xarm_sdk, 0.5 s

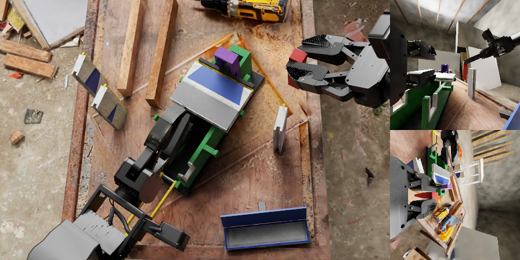R 469 -218 163, 70 57 -42, 63 -77 0, 22. L 447 2 143, 64 -77 0, -2 -1 -100, 30. Camera 141 -52 849, 36 5 -93, -29 -94 -17
right.set_servo_cartesian([469.1, -218.2, 163.5, 179.6, -64.9, 39.7])
right.set_gripper_position(225)
left.set_servo_cartesian([447.0, 2.0, 142.8, -90.2, -1.4, -140.4])
left.set_gripper_position(310)

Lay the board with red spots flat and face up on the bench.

right.set_servo_cartesian([469.1, -218.1, 163.4, 179.6, -64.9, 39.6])
right.set_gripper_position(58)
left.set_servo_cartesian([448.6, -2.9, 88.7, -90.0, 0.1, -140.6])
left.set_gripper_position(307)
